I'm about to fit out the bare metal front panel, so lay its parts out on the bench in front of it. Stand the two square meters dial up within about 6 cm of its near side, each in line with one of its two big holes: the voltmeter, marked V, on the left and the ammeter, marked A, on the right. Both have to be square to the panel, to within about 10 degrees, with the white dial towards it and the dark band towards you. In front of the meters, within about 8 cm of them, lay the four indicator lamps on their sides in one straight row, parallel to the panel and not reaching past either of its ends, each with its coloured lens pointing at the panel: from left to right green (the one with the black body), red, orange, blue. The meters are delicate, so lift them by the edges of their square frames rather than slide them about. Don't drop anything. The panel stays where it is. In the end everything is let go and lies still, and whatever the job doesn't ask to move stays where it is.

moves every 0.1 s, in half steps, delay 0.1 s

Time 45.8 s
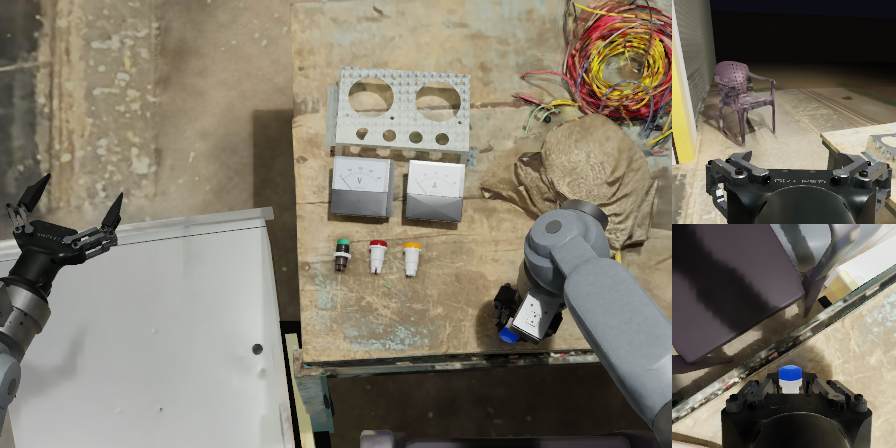C570 R568807317495599491413500550026e590684252 L423757360529524593596499471102e382752203

R500500500500500500475
R500500500500500500475
R499488498
R499476498
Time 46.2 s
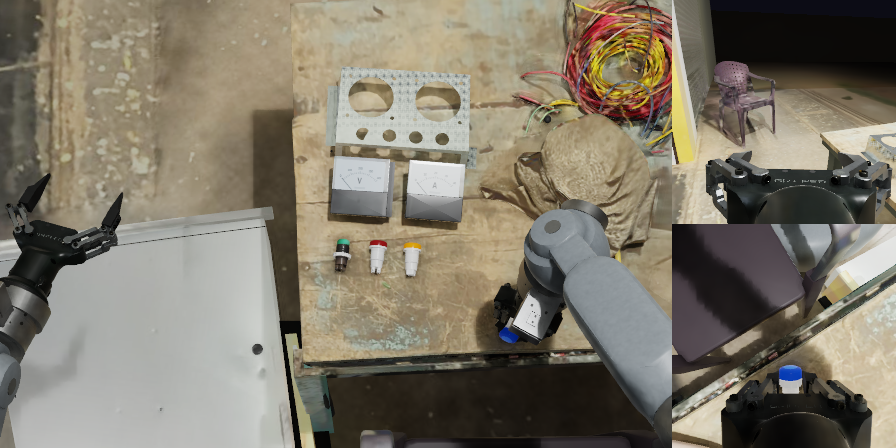C570 R568807316495599490413500549026e590682252 L423757360529524593596499471102e382752203

R499460503
R498452505
R498458505
R498466505
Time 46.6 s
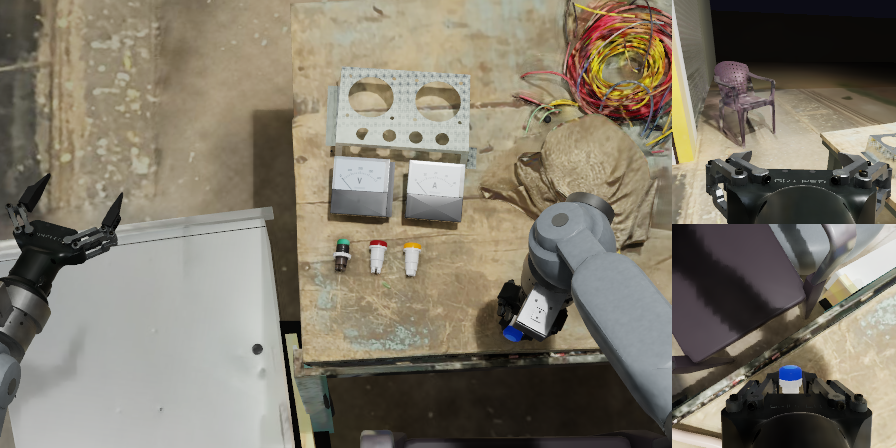C570 R568800316495599490413501549026e592679250 L423757360529524593596499471102e382752203

R497480504
R497490504
R499496503
R499496503
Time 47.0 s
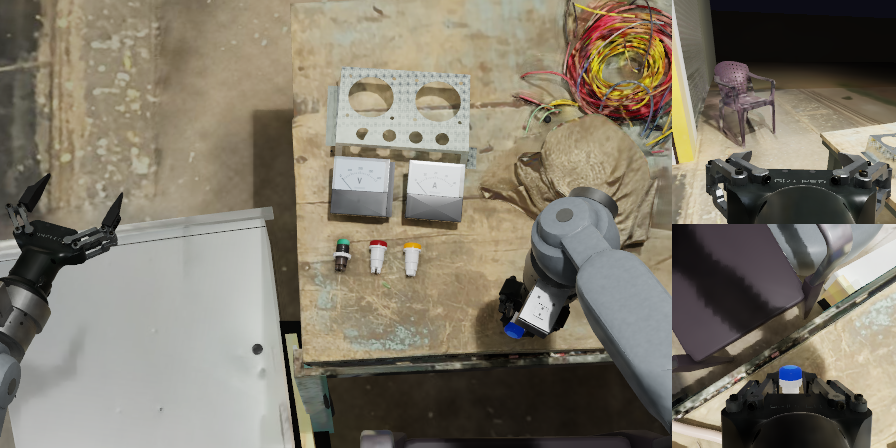C570 R568797316495599490413501549026e592678250 L423757360529524593596499471102e382752203

R499496503
R499496503
R499496503
R499496503
R499498503
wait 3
R493500512500512500490
R486500522500526500490
R480500536500554500490
R476502542500578500490
R475504545500588500490
